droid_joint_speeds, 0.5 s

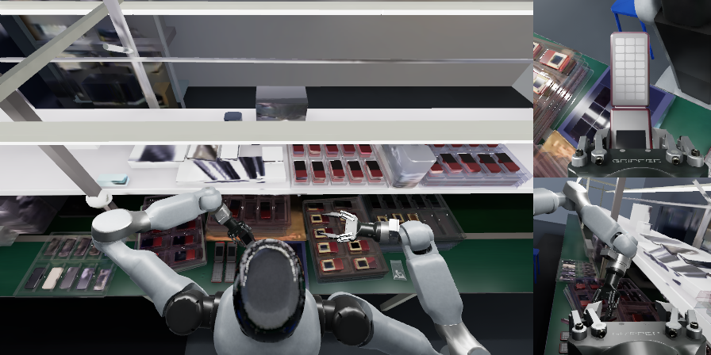R joints -117 19 97 122 68 -13 -69, 304 -194 494, 25 94 -24, 96 -20 21, 69. L joints 136 33 -82 -107 -33 -24 58, 334 93 232, -28 -57 -78, -60 73 -32, 53. Camera -127 0 1282, 63 2 -77, 4 -100 0

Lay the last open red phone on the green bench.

[0.00, 0.00, 0.00, 0.00, 0.00, 0.00, 0.00, 0.32, 0.08, 0.28, 0.05, -0.07, 0.59, 0.10, -0.10, 0.64]
